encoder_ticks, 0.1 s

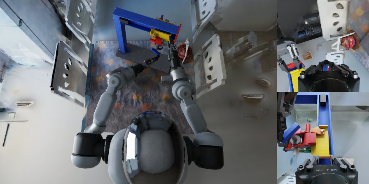R joints -62 70 8 128 -80 -20 -35, 565 -122 372, 99 17 0, 0 -1 100, 32. L joints -117 77 166 -113 80 -35 30, 517 -70 263, 59 -78 -19, 13 32 -94, 14. Camera -8 28 1217, 31 1 -95, 2 -100 -1
1348,2843,2137,3500,1141,1819,1649,32,715,2925,3937,762,2955,1648,2386,14

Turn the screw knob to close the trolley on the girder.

1348,2843,2137,3500,1141,1819,1649,0,717,2902,3929,776,2945,1647,2366,0
